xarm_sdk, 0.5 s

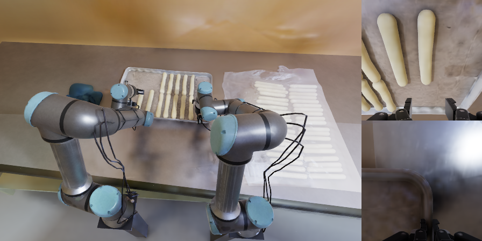R 539 -79 41, 1 0 -100, -100 3 -1, 10. L 667 323 146, 69 -3 -72, 4 100 0, 50. Camera -181 15 1080, 57 2 -82, 6 -100 2
right.set_servo_cartesian([538.5, -78.9, 41.2, -179.5, 0.2, -92.0])
right.set_gripper_position(101)
left.set_servo_cartesian([667.2, 323.5, 146.4, -179.8, 43.6, 178.0])
left.set_gripper_position(484)

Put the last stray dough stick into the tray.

right.set_servo_cartesian([535.2, -79.8, 29.9, -179.5, -0.2, -92.0])
right.set_gripper_position(0)
left.set_servo_cartesian([629.0, 324.8, 210.2, -179.7, 43.5, 178.1])
left.set_gripper_position(521)
